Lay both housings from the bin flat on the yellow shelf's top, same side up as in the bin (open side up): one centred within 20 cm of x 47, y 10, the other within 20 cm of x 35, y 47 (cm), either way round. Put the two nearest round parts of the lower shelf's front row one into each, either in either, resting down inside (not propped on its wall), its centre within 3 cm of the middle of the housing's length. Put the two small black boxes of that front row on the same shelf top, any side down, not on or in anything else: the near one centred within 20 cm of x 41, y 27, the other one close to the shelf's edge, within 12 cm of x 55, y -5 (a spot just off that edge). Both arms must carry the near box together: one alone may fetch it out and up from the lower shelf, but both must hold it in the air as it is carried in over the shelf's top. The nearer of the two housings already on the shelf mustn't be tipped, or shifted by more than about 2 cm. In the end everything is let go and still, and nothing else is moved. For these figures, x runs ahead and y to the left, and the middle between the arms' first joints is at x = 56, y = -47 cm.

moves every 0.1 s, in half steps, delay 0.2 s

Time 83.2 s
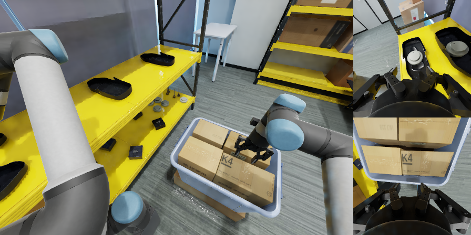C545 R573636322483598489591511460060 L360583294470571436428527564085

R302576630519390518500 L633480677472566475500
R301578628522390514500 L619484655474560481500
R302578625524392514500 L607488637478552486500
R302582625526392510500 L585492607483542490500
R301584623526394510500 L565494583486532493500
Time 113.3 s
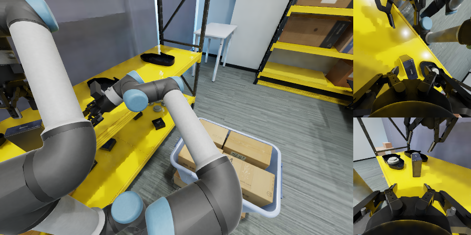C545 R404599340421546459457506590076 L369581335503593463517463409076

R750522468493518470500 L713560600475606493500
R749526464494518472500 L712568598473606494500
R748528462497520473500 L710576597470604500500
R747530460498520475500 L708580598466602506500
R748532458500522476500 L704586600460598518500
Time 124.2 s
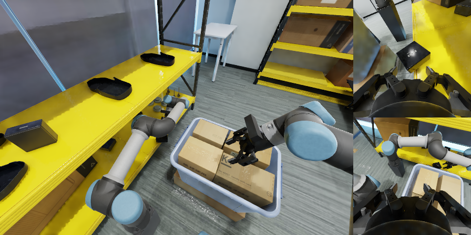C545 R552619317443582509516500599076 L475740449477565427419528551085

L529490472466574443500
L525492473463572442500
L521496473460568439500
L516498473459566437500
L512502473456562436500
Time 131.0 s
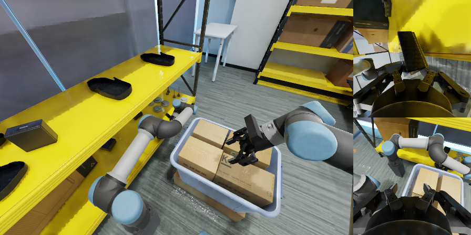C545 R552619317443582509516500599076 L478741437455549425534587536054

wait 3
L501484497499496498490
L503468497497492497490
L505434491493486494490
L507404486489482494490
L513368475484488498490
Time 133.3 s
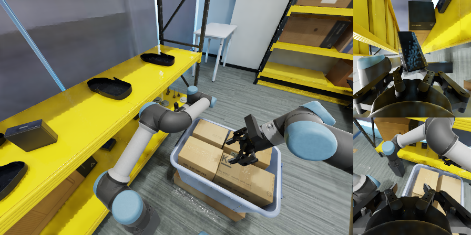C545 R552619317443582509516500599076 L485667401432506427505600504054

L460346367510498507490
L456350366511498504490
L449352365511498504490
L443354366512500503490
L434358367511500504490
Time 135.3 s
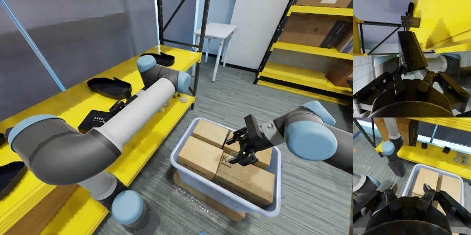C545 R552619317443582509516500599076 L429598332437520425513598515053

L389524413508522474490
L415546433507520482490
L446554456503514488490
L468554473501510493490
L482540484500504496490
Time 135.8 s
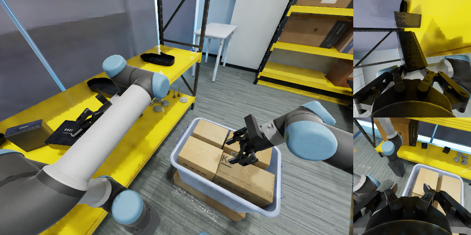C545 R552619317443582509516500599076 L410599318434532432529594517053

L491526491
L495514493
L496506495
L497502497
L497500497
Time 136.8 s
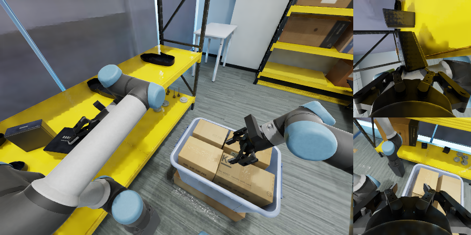C545 R552619317443582509516500599076 L407605316433534434532593516053

hold
L500512500
L500522500
L500530500
L500532500
L500532500
L500530500
L500522500
L500516500
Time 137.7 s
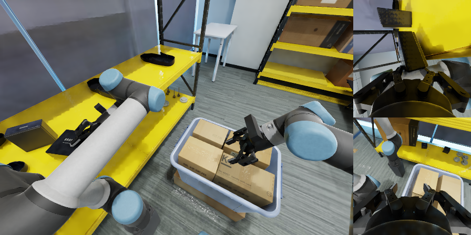C545 R552619317443582509516500599076 L407608315433534434532593516053

L500510500
L500506500
hold
hold
hold
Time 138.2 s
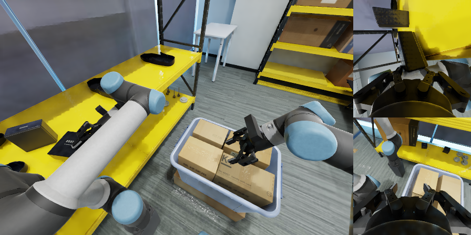C545 R552619317443582509516500599076 L407611315433534434532593516053

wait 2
L501498502501502502531
L501498502501502502531
L503498501501502502531
L503498501500500500531
L516500502500500500530
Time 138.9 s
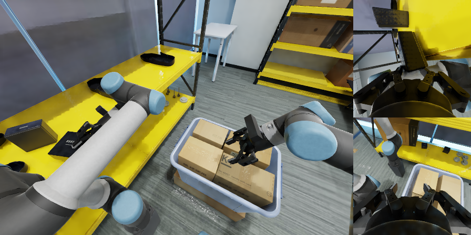C545 R552619317443582509516500599076 L407611315433534434531593517054

L529500502500500500515
L551500506
L569500509
L570498510
L566498510
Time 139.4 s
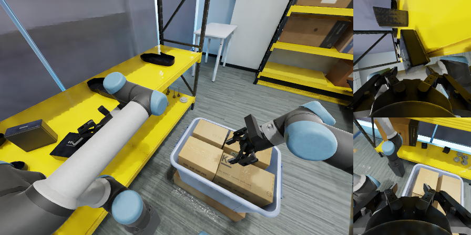C545 R552619317443582509516500599076 L411611316433534434531594517085

L547498508
L531498506
L517498503
L510498502
L505500502
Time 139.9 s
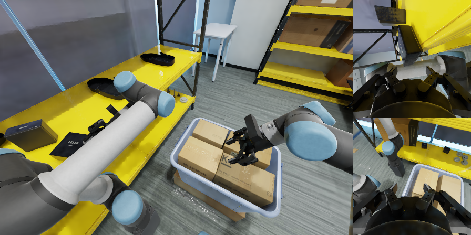C545 R552619317443582509516500599076 L418611317433534434531594516085

hold
hold
hold
hold
hold
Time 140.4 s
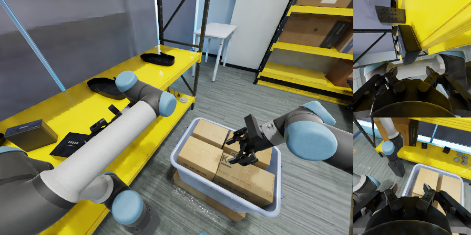C545 R552619317443582509516500599076 L419611317433534434531594516085

hold
hold
hold
hold
hold
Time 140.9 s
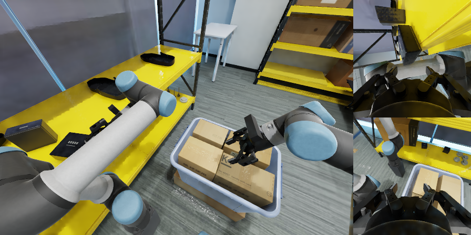C545 R552619317443582509516500599076 L419611317433534434531594517085

hold
hold
hold
hold
hold
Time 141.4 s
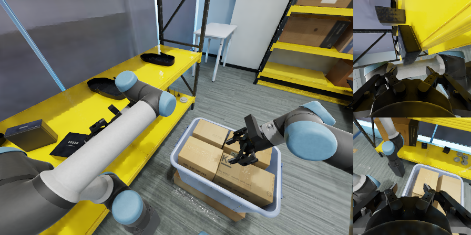C545 R552619317443582509516500599076 L419611317433534434531594517085

done
